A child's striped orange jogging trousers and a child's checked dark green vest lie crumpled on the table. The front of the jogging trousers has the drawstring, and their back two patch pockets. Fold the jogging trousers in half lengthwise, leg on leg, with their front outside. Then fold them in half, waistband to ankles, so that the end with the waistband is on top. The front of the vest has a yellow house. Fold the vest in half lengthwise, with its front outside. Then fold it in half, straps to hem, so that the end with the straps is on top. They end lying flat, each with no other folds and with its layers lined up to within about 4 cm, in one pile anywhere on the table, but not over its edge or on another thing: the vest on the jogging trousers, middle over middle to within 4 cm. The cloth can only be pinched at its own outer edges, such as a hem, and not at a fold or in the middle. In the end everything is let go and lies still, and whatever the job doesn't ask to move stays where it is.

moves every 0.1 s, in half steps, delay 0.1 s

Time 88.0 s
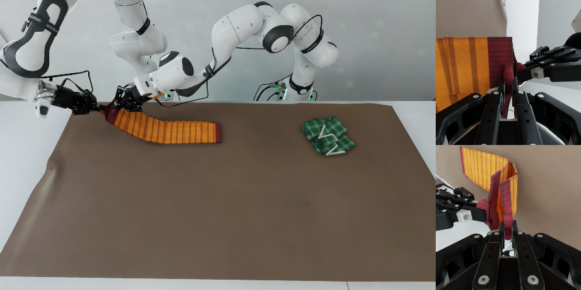C554 R389678423567569527431572488012e400584497 L399676422413547489452412501012e550625481

R506496504
R504498504
R504500504
R504502504
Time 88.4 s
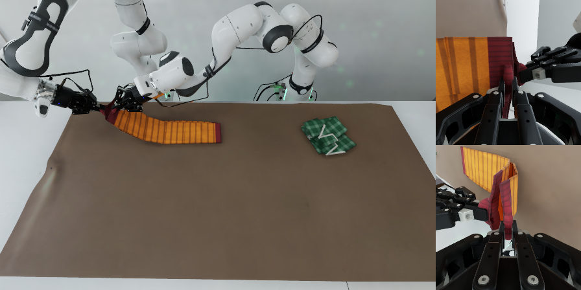C554 R390677423568569526432572487012e400584498 L399676423413548489452412501012e550625481

R504502502
hold
hold
R498502496
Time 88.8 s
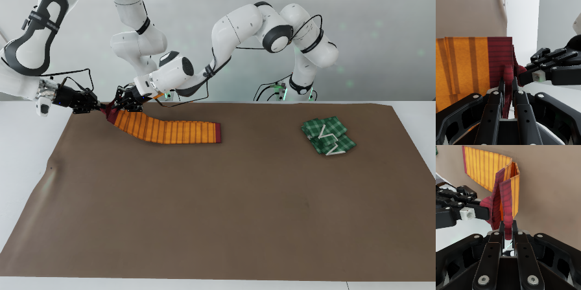C554 R390677423568568526432572487012e399584499 L399676423413548489452412501012e550625482

R498502496
R498502496
R524490496500502504490 L528486500500502492490
R552476496500502506490 L554472500500502484490
R576462498498502508490 L578458502500504476490
R566464502496502508490 L576464508500504478490
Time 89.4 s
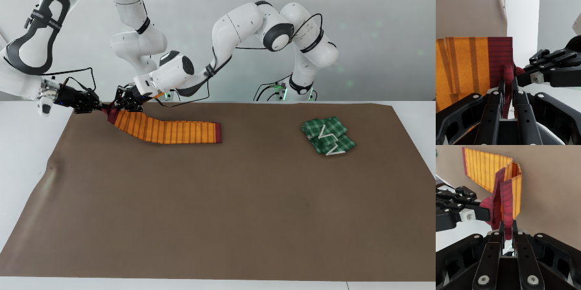C554 R396675422566570526430570489012e399584503 L402672421414551489449414503012e553621483

R570460506496502506490 L590466512502504474490
R574460508496504506490 L600472516502504472490
R584460508498504506490 L608474516502504468490
R568470506498502506490 L594484516502502474490
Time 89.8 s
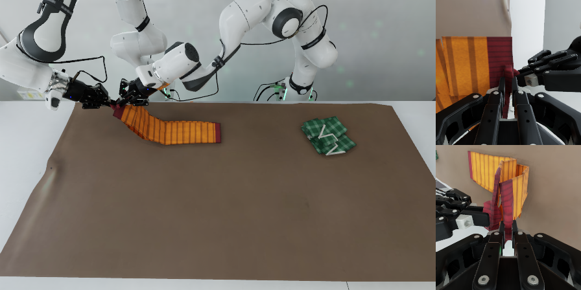C554 R407669422564573524427568489012e399583512 L412665420419558490441419504012e559612486

R570470508498502506490 L598486518502502476490
R574470508498502506490 L602488520500502478490
R582468506498502508490 L610488520500502476490
R566474504498502506490 L594492520502502478490
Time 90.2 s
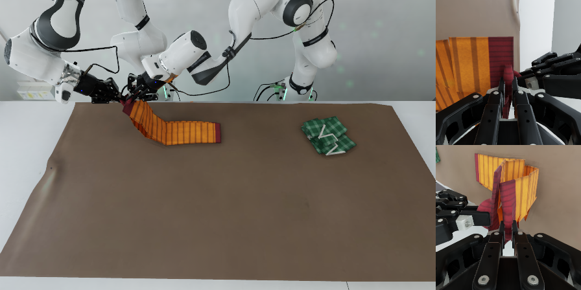C554 R416664423562575524425565489012e398583518 L421661420423563490436423505012e565605489

R572474504498502506490 L600494524502502482490
R576474504498502506490 L604498526502502486490
R588474502498502508490 L614500526502502486490
R574478502 L598504526500504488490
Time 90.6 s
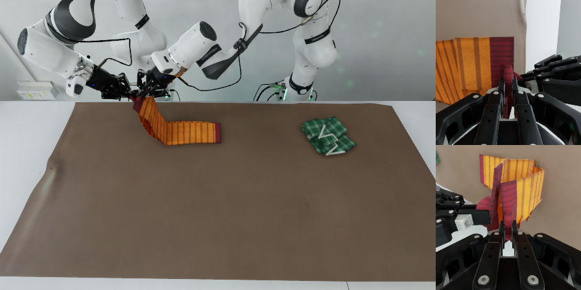C554 R427661423558578523422561489012e399584523 L432657420426566490433426503012e573598491

R580484502498502506490 L606510526500504488490
R584490502496502508490 L612518526500506490490
R596494502496502510490 L620524526500506492490
R580496502498502508490 L602522526500506492490
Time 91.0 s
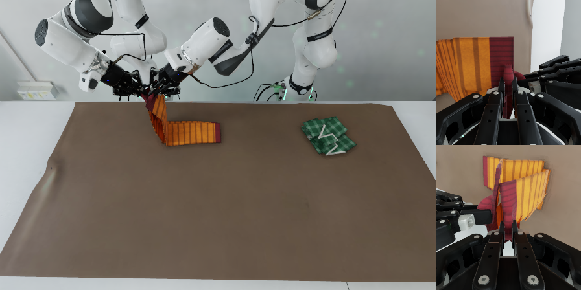C554 R438659423552582522418555488012e400584526 L444657420427568490432427503012e582593494

R580504504498500510490 L600530528500506494490
R582514504498500512490 L598538530500504496490
R590524504498500514490 L604548530
R572520504498500512490 L586542530
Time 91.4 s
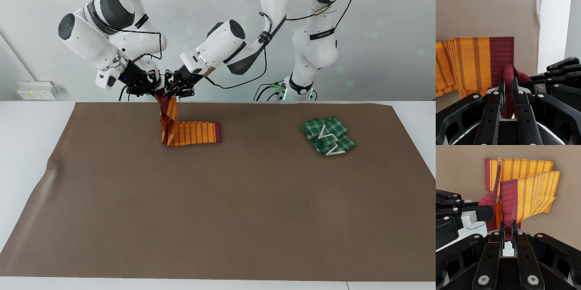C554 R451661424545587520413548487012e401584527 L457661420428568491431428503012e590589496

R570528504498500512490 L584548530
R570536502500500512490 L582554530
R576546500500500514490 L588566528
R562540500500498510490 L574556526
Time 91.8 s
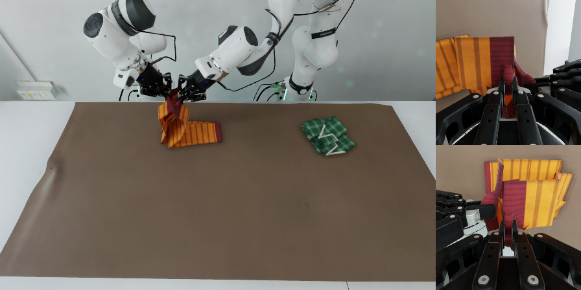C554 R460665425539590518410542487012e403584527 L467668421427568491431427503012e595587498

R562546496502498510490 L574562526
R562554492502498508490 L574566524498504498490
R568564490504498510490 L578576524
R556554488504498508490 L562560524
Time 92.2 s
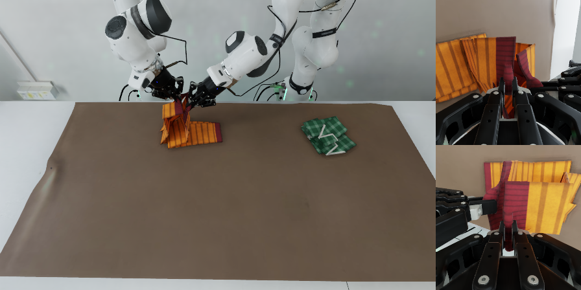C554 R467670426535592516408538486012e404583526 L475676422427568491432427503012e597587499

R556560488504498508490 L562558522
R556566488504500508490 L562556522
R554568488506500508490 L562556520
R558576490506500508490 L568564520
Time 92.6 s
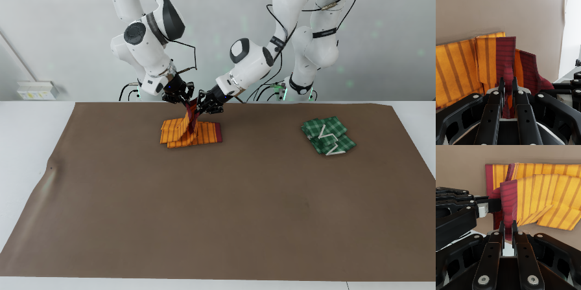C554 R475677427532594515407534486012e407583522 L482685423427568491431427503012e598587498

R560580490506500508490 L568568518498502500490
R548570488506500506490 L556554518
R546568490506500506490 L550554518
R540564490506500504490 L542550518
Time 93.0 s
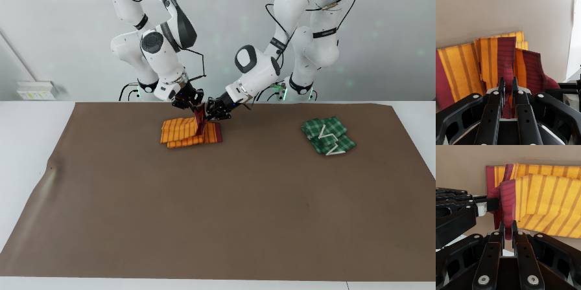C554 R481685427528595515406530485012e410582517 L489694423427568490432427502012e598587498

R538560490506500504490 L538550516
R530548492506500504490 L528540514500506500490
R528546492506500502490 L522536514500506500490
R526542492506500502490 L518534512500506500490
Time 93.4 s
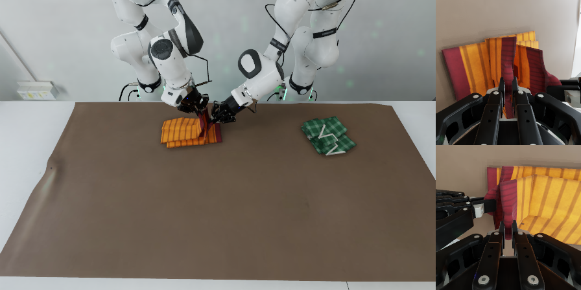C554 R485690426527595515405529485012e413582513 L494700423427567489432427503012e598587497

R526542492506500502490 L518536514502506500490
R524540492508500502490 L518536514502506500490
R524540492508500502490 L516534514502506500490
R524538492506502502490 L514532514502506500490
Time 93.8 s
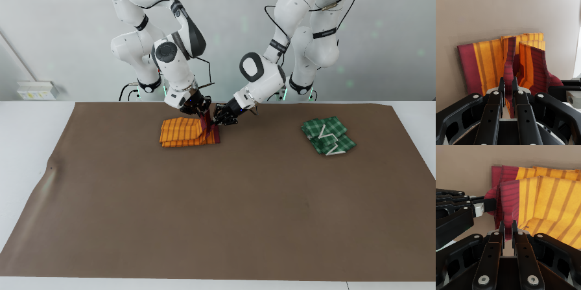C554 R487692427526595515405528485012e414582512 L496703423427567489432427503012e597587497

R524538490506502502490 L514530514500506500490
R524538492506500502490 L514528514500506500490
R520534492506500502490 L510522514500506500490
R516530492506500502490 L508518514502506500490
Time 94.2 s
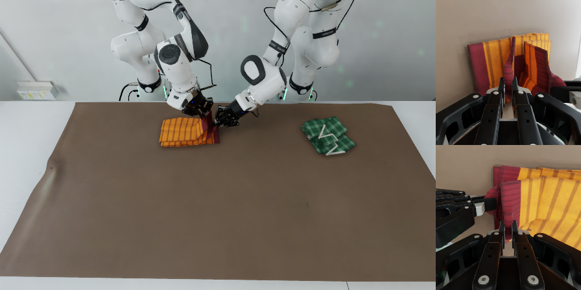C554 R488694427525596515405528485012e415582510 L497705424427567489432427503012e597587496

R514526490506500502490 L504514512502506500490
R512524490506500502490 L504512512502506500490
R512524490506500502490 L504512512502506500490
R512524490506500502490 L504512512502506500490
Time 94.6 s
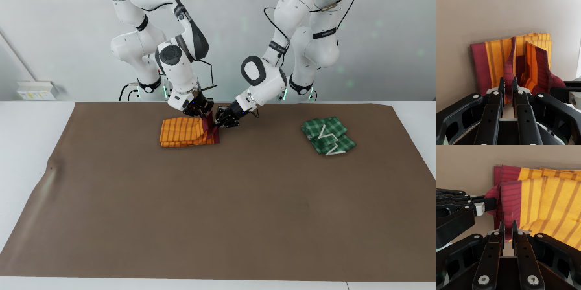C554 R489695427525596515405527485012e415582509 L498706424426567489432426503012e597587496

R512522490506500500490 L504510512
R510516490 L502508510
R506510490 L500504508
R504502494 L498502506
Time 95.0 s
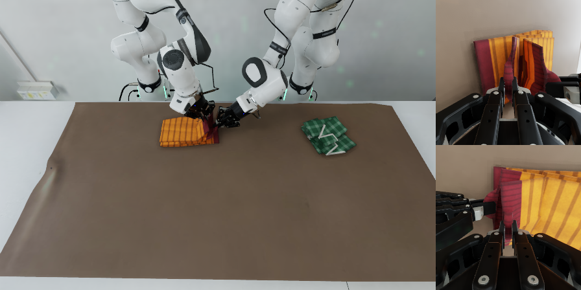C554 R490698426524596517405527486012e417582507 L498707425426567491433426504012e597587496

R500496498
R498494500
R496492504
R498494506
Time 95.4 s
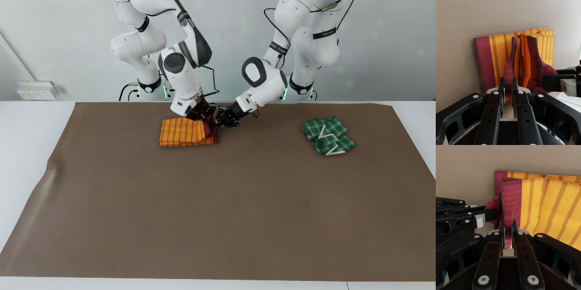C554 R490698425525595517405527486012e418583505 L498707425426567492433426504012e597587496

R498494508
R498494508
R498494508
R496494508
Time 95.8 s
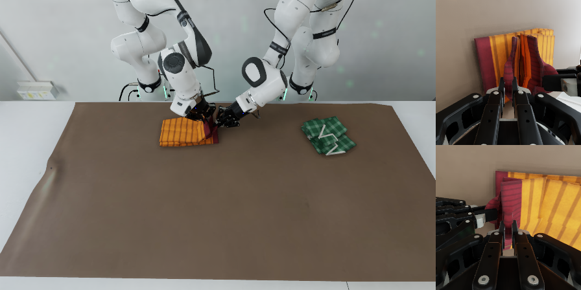C554 R490698425525595517405527487012e418583505 L498707425426567492432426505012e597587496

R496496506
R496496506
R496496506
R496496506
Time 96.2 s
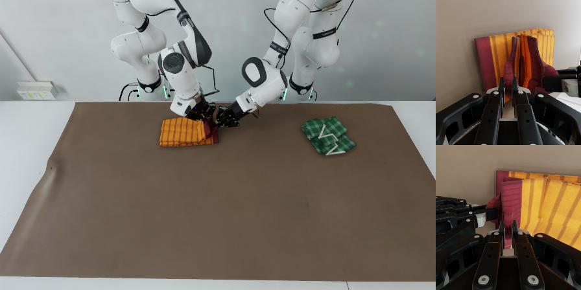C554 R490698425525595517405528486012e418583505 L498707425426567492432426505012e597587496

R496498504
R496500504
R496504504
R498504502
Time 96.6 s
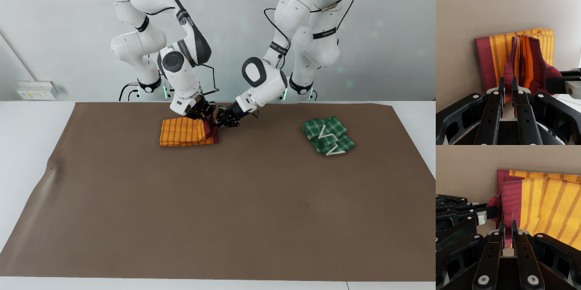C554 R490697425525595517405528486012e417583506 L498707425426567492432426505012e597587496

hold
hold
hold
hold
R500500498500500500517 L500500500500500500517
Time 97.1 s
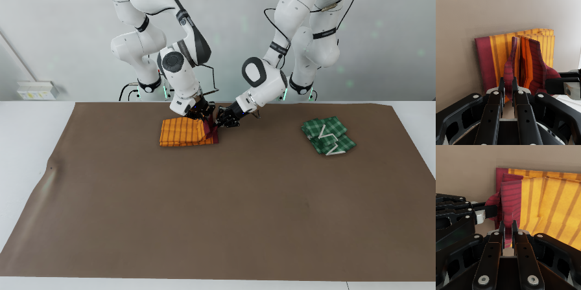C554 R490697426525595518405528486012e417583506 L498707425426567492432426504012e597587496

R500500498500500500517 L500500500500500500517
R500500498500500500517 L500500500500500500517
R500500498500500500508 L500500500500500500506
hold
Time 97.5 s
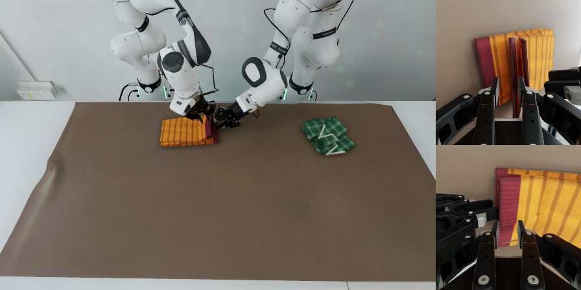C554 R490697426525595518405528486029e417583506 L498707425426567492432426504029e597587496

hold
hold
hold
hold
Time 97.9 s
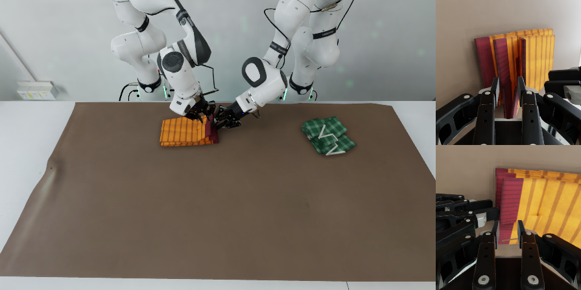C554 R490697426525595518405528486028e417583506 L498707425426567492432426504028e597587496

hold
hold
hold
hold
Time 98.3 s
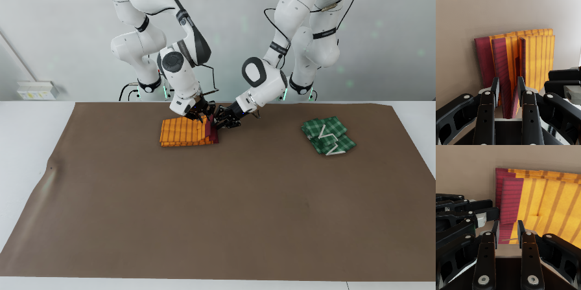C554 R490697426525595518405528486028e417582506 L498707425426567492432426504028e597587496

R504462500 L536466504
R510424500 L572434508
R490412488 L594418498500500498500
R466416476498502502500 L604406492498498498500
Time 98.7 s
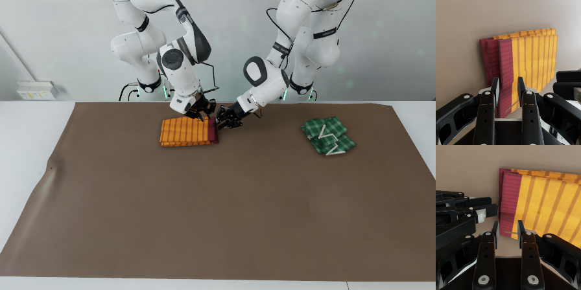C554 R491691425526595518406529485028e416582508 L503704424429570493430429504028e601586498

R448436468 L596414492500498498500
R428462460498502504500 L582434490500500498500
R418480456 L568452486502500496500
R410490450498500504500 L562464478504502494500
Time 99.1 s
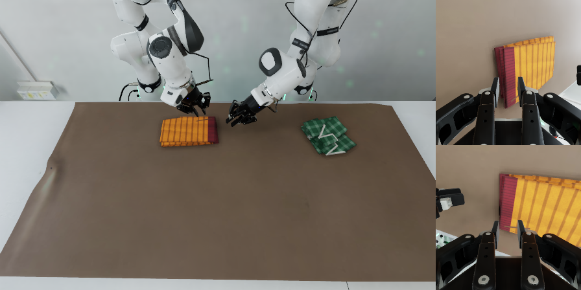C554 R483683420529595515406531486028e414582511 L516695419432573491427432504028e612584504

R428496460498500506500 L546474482
R428494460498498506500 L544474478504500496500
R426492460498498506500 L544468472502500494500
R418490454498498506500 L546462466502500494500
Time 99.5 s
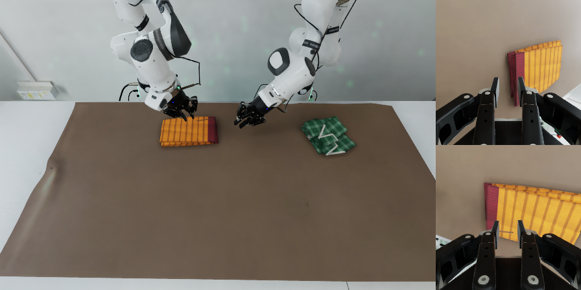C554 R471682413529595513406531486028e412582511 L524694414438578492422438503028e615584505

R430492460498498506500 L536462472502500496500
R428492460498498506500 L538462470502502496500
R426494456498498506500 L542464468504502496500
R416494452498498506500 L548462464504502494500
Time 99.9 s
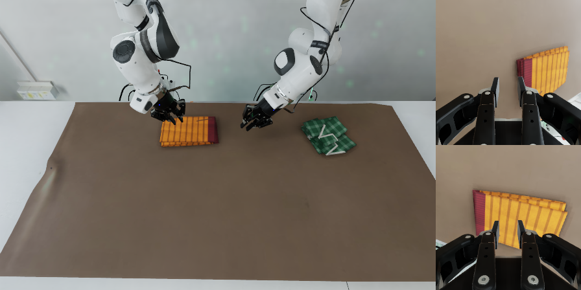C554 R462681408530595511406531486028e411582511 L530691409441581493419441503028e615584505

R430498458500498506500 L540466470
R428498456502498506500 L540466468502500496500
R426500450502498506500 L540468466502500494500
R418502442502498506500 L546466462504500492500
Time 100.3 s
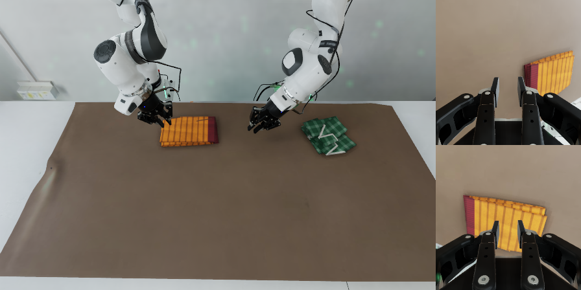C554 R452679403531595508406532486028e410582510 L536688404445583494416445502028e616584505

R430508448502498508500 L536470468504502494500
R428510446502498508500 L538472464504502494500
R426510444502498508500 L540474460504502492500
R416508438502498508500 L546476454504500490500
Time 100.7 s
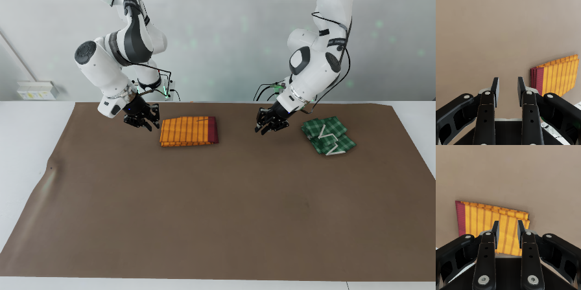C554 R442677396532595505407533485028e409582507 L543685399449586495414449502028e616584505

R428510448504498508500 L536482458504500492500
R426510446504498506500 L536482456504500490500
R424510444504496506500 L538484454504502490500
R416508438504498506500 L544482450504502488500
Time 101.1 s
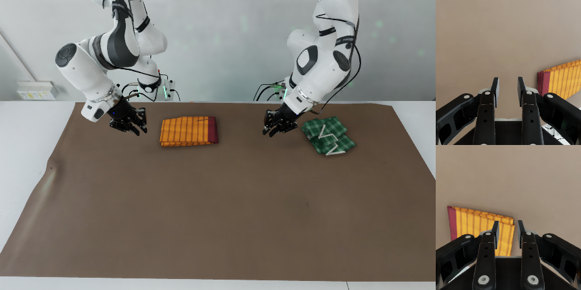C554 R431677390533594503407533485028e409583503 L549682394454589495411454501028e616584503

R430510446504498506500 L536484456504502492500
R428510444504498506500 L538482454504502490500
R426510442504498506500 L540482454504502490500
R422510440504498506500 L544480450504500488500
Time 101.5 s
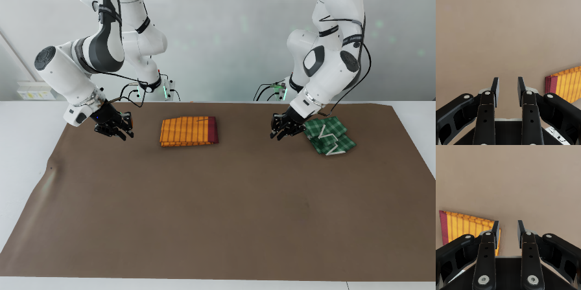C554 R421676384532595502407532484028e409583498 L556680388460591496409460502028e615585500

R432510446506498504500 L536482456504500492500
R438512450506498504500 L532484460504500492500
R448512452506498504500 L528486466504502492500
R456512456 L526488468504502494500
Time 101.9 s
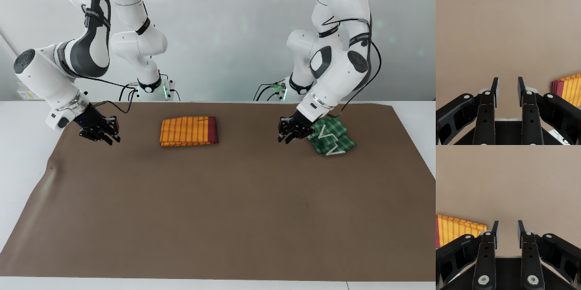C554 R410675378531595501406531484028e408585493 L562678382465594497406465501028e613585497

R462512460506500502500 L522488472504502494500
R468512464 L520490476
R474512468 L516490480
R478512472 L514492482502502498500
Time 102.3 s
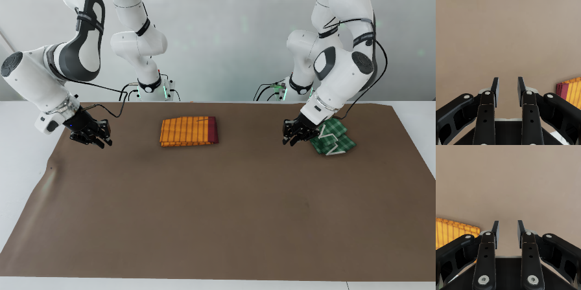C554 R405675375531595501406531484028e408586489 L564677380467594497406467501028e612585495

R482512474504500500500 L512492484
R482512474 L512492484502502496500
R480514474 L514492486
R484514476 L510492488
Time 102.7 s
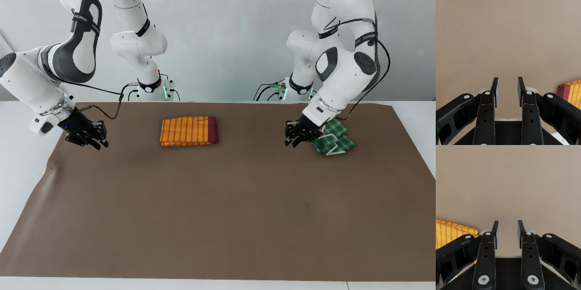C554 R403674373531595500406531484028e407586488 L566677378468595497405468501028e612586494

R490514480 L508492490
R494516482506500500500 L506494492
R496516484506498500500 L504494494
R496516484506498500500 L504494494
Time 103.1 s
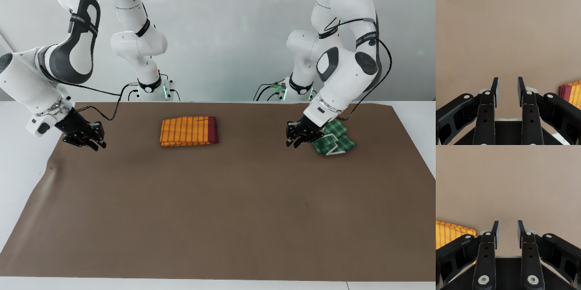C554 R402674373532595500406531484028e407586487 L566676378469595497405469501028e612586494

R496514486506500502500 L502494496
R496514486 L502496494
R498510488 L500498496
R500506494
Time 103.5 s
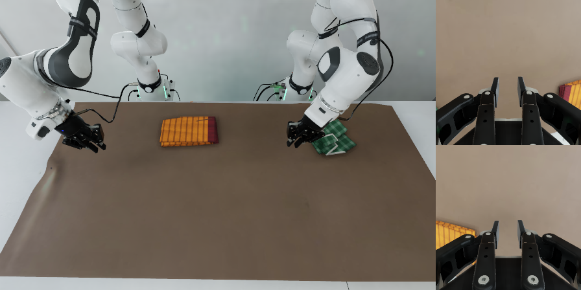C554 R402676371531595502406531484028e407587484 L567676377469595498405469500028e612586493

hold
R502496502
R502494504
R502494506
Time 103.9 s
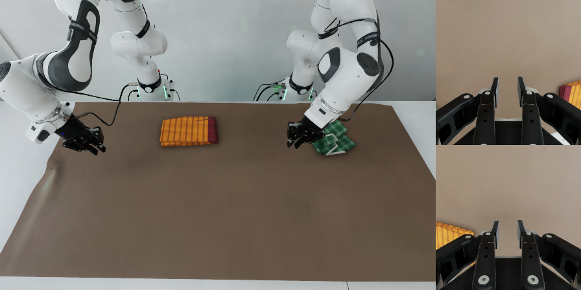C554 R402677370531595502406531484028e407588483 L567676377469595498405469500028e611586493

R502496506
R502496506
R502496506
R502496506
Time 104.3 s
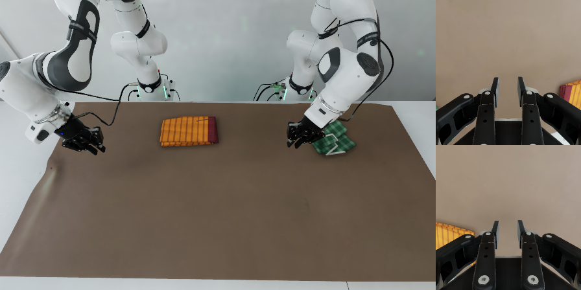C554 R401677370531595502406531484028e407588483 L567676377469595498405469501028e611586493

R502496506
R502496506 L526500518500494496516
R502498506 L552502532500490490516
R502498506 L576502548500484484515
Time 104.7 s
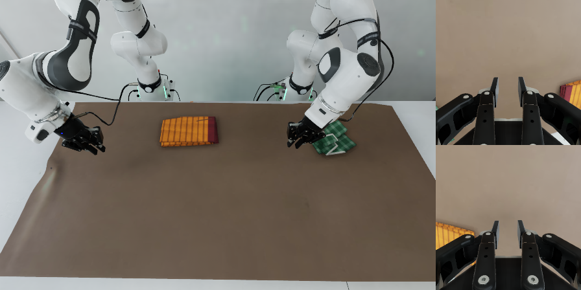C554 R402676370531595502406531484028e407588483 L570677377472596498404472500043e612586494

R502502506 L562498548498486488500
R500504506 L566494558496484488500
R500504506 L572494562496482486500
R500504504 L584498566494478482500
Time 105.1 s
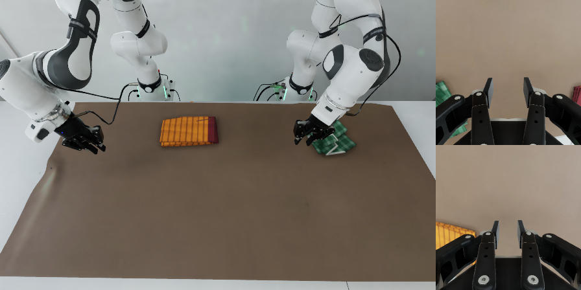C554 R402676371531595502406531484028e407588483 L580677383480598498402480494044e616585499

L562498554494482488500
L562498554492484488500
L566500556490482486500
L578502558490480482500
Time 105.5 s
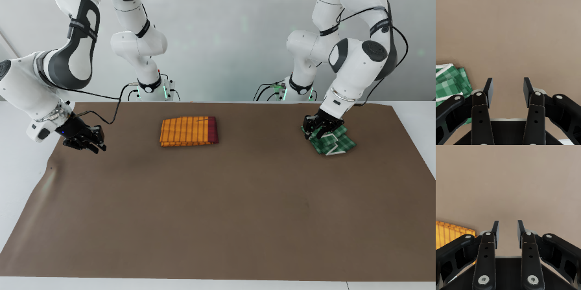C554 R402676371531595503406531484028e407588484 L590677388486599496402486488044e619584506

R498500496 L556500548490484488500
R498502496 L558504550488484488500
R498502496 L564508552488484488500
R498502496 L574512558488482486500
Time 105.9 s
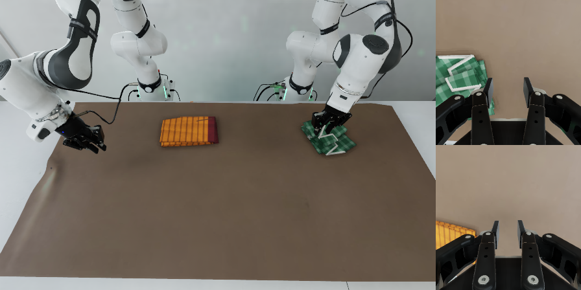C554 R402676371531595502406531484028e407588484 L601679394494600494402493480044e622584514

R498502496 L556508548488484490500
R498502498 L556512550488486490500
L558520550488486490500
L568528554488484490500
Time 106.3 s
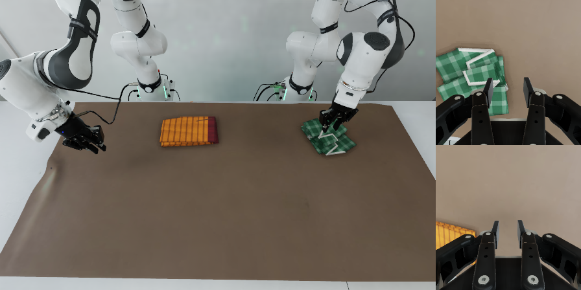C554 R402676371531595502406531484028e407588484 L609681399499600493403497476044e624585520

L550522544490488492500
L548528544490488494500
L550536544490490496500
L558546546490488496500
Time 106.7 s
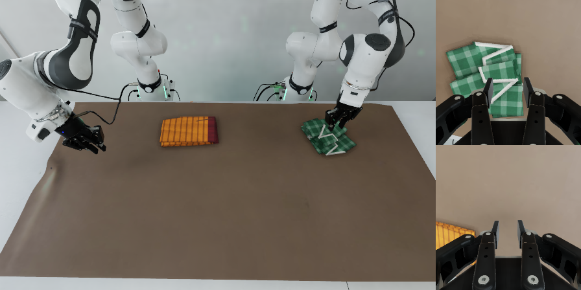C554 R402676371531595502406531484028e407588484 L618686405502600492404500471044e625585524

L558560546490488496500
L550564542490490498500
L536554534490494498500
L520548526490496498500
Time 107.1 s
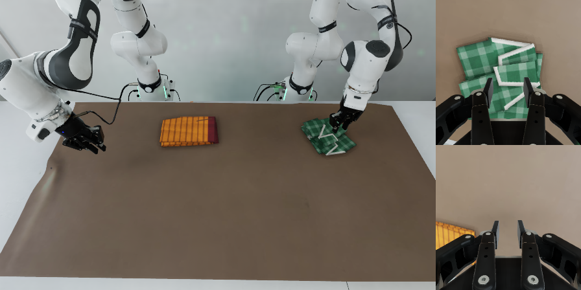C554 R402676371531595502406531484028e407588484 L626696410503600491406500467044e625586526

L510540516490498498500
L506536510492498498500
L506528508494498498500
L506526504494498498500
